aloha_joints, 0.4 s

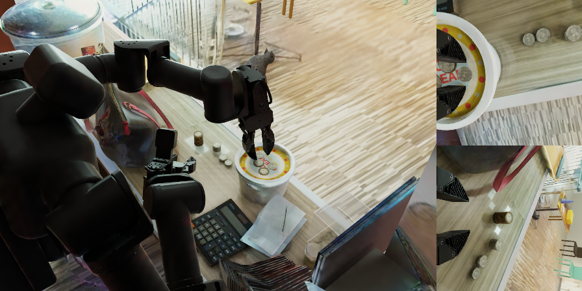R joints -14 -30 48 -141 -54 55 -43, 355 76 68, 67 55 -50, 64 -77 0, 39. L joints -85 3 -82 -78 168 -59 85, 521 -73 119, 11 -11 -99, 96 -25 14, 31. Camera -88 -688 936, 44 59 -68, 79 -61 -1
[-1.478, 0.061, -1.436, -1.368, 2.935, -1.022, 1.482, 0.30, -0.247, -0.522, 0.830, -2.467, -0.950, 0.960, -0.742, 0.37]

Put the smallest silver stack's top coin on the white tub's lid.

[-1.542, 0.251, -1.423, -1.581, 2.957, -1.043, 1.571, 0.30, -0.247, -0.522, 0.830, -2.467, -0.950, 0.960, -0.742, 0.38]
